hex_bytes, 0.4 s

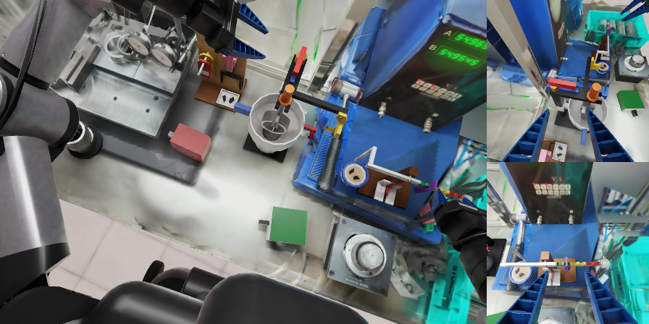R 430 586 91, 23 71 67, 95 0 -32, 49. L 61 519 367, 81 58 -9, -12 0 -99, 50. Camera 882, 6 96 26, 100 -6 0

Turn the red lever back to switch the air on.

done
